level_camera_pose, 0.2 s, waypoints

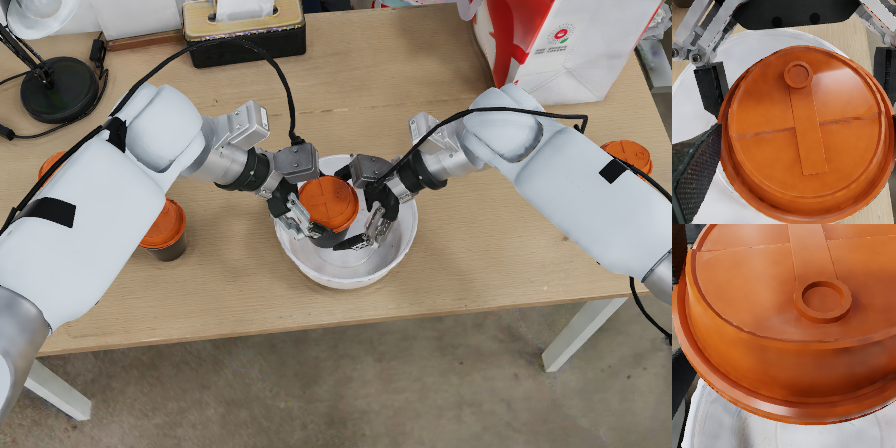R -12 850 434, -76 64 -11, -14 1 99, 97. L -10 809 435, 64 77 9, 14 0 -99, 86. Camera 1004, 0 89 45, 100 0 0
R497713358424564489486501599097 L497702359564577509514500401086

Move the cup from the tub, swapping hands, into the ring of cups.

R498711359424564489486501599098 L494702358564577509514500401045
